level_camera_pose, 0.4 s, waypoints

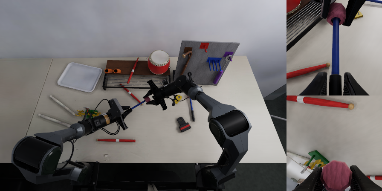R 7 718 343, -71 70 1, 49 50 -72, 29. L -91 728 288, 71 47 52, 51 17 -84, 16. Camera 850, -2 89 45, 100 2 0
R502679336429570501549550428029 L477682322571547552551517416016

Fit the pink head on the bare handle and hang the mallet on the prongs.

R501679335429570499550549429000 L477681322571547552551517416031
